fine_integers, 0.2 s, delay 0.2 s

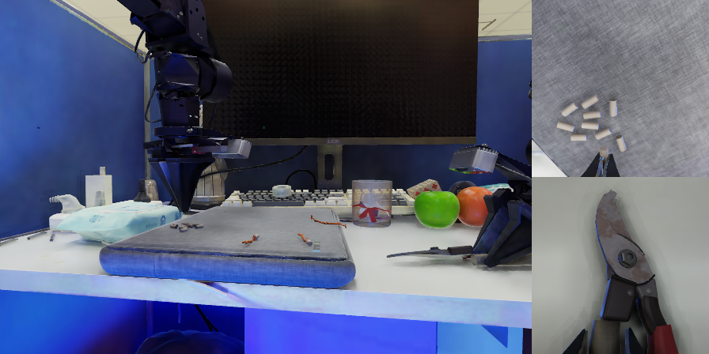R 365 -275 18, 6 65 -76, 99 -15 -5, 20. L 418 101 71, 5 -4 -100, -65 -76 0, 4. Camera -35 -12 121, 100 1 -3, 1 -100 0
36469,-27544,1778,-19515,-16526,-6817,1951,41825,10068,7101,29288,-10873,897,375

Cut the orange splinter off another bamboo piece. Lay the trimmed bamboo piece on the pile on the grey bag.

35640,-28783,1462,-18984,-17973,-6764,0,41049,11893,4851,29531,-10707,-315,0
